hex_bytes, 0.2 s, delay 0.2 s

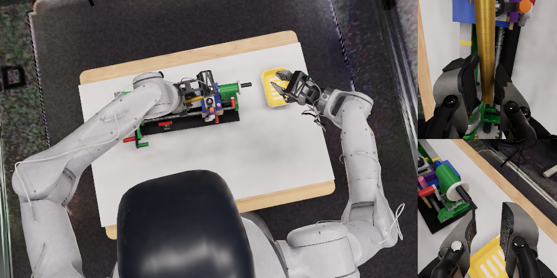R 204 1161 353, -82 31 48, 46 -12 88, 25. L -59 1171 289, 31 93 18, 27 10 -96, 14. Camera 1361, 0 99 15, 100 0 0

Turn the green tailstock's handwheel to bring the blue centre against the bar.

7D57CC8668C4848772CC47D27B188E87B73885AFFF
